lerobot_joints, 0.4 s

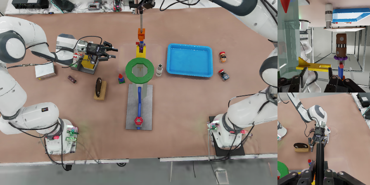R joints 8 4 33 -88 27 117 -50, 463 -10 538, 4 60 -80, 100 -9 -2, 17. L joints 15 24 -29 -129 -82 99 -29, 421 154 237, -24 -97 0, 97 -24 0, 41. Camera -194 11 1120, 37 1 -93, -3 -100 -2
{"right_j1.pos": 7.6, "right_j2.pos": 3.9, "right_j3.pos": 33.4, "right_j4.pos": -88.1, "right_j5.pos": 26.8, "right_j6.pos": 117.3, "right_j7.pos": -49.8, "right_grip.pos": 21, "left_j1.pos": 14.8, "left_j2.pos": 24.1, "left_j3.pos": -29.0, "left_j4.pos": -128.6, "left_j5.pos": -82.3, "left_j6.pos": 99.2, "left_j7.pos": -29.4, "left_grip.pos": 48}

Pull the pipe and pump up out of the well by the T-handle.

{"right_j1.pos": 7.1, "right_j2.pos": -0.3, "right_j3.pos": 33.6, "right_j4.pos": -93.8, "right_j5.pos": 30.3, "right_j6.pos": 119.9, "right_j7.pos": -52.8, "right_grip.pos": 0, "left_j1.pos": 14.8, "left_j2.pos": 24.1, "left_j3.pos": -29.0, "left_j4.pos": -128.6, "left_j5.pos": -82.3, "left_j6.pos": 99.2, "left_j7.pos": -29.4, "left_grip.pos": 48}
